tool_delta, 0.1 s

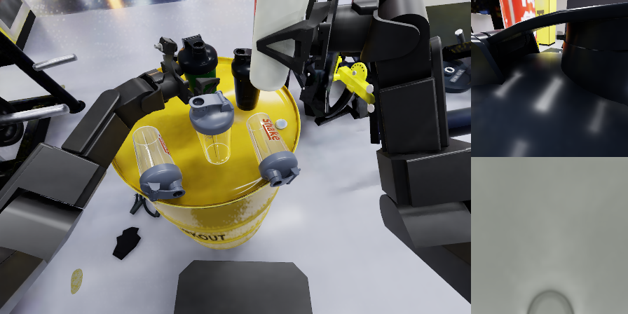R 55 186 342, -92 21 33, 33 0 94, 72. L -85 355 470, 75 13 65, 65 0 -76, 99. Base. Camera 501, -1 86 51, 100 1 0

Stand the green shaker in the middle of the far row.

R500500500500500500496 L495509489498499498501 B500500500
